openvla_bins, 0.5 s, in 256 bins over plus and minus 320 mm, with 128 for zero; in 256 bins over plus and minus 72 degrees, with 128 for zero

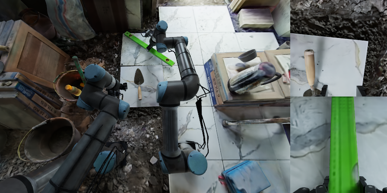R 42 -461 1013, -24 7 97, 64 -73 21, 48. L -166 -46 733, 15 17 97, -98 16 12, 50. Camera 884, -1 -28 -96

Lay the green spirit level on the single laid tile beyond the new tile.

128 129 131 128 128 128 24 128 128 128 128 128 128 146
